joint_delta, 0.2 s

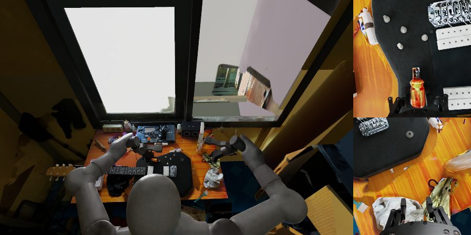R joints 100 68 -106 -86 44 27 63, 469 -281 153, 17 47 -87, 94 -34 0, 36. L joints -87 30 103 -65 -36 16 -59, 523 99 64, 5 -43 -90, -99 8 -9, 25. Camera -115 -46 1165, 69 -2 -73, -3 -100 0

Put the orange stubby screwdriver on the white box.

R500500500500500500500501 L500500500499500501501475
